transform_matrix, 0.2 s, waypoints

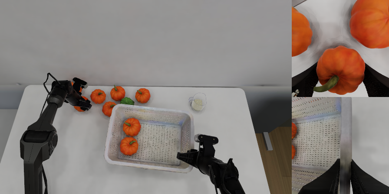R 263 -224 179, 49 23 -84, -6 -95 -29, 14. L 529 279 23, 15 -10 -98, -40 -92 3, 72. Camera 29 -49 1002, 50 1 -87, 4 -100 2
right matrix: 0.871 -0.061 0.488 0.263 -0.194 -0.955 0.226 -0.224 0.452 -0.291 -0.843 0.179; gripper: 0.014
left matrix: 0.904 -0.401 0.148 0.529 -0.390 -0.916 -0.097 0.279 0.175 0.030 -0.984 0.023; gripper: 0.072

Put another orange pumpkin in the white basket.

right gripper: 0.000
left matrix: 0.904 -0.401 0.146 0.526 -0.388 -0.915 -0.108 0.278 0.177 0.041 -0.983 0.044; gripper: 0.031
